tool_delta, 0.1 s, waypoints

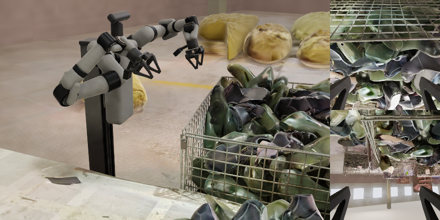R -44 407 1560, 74 62 -26, 33 -1 94, 89. L 171 459 1928, 28 95 -11, 33 1 94, 89. Base. Camera 881, 0 34 94, 100 0 0

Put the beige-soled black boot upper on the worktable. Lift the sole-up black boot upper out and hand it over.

B510501500
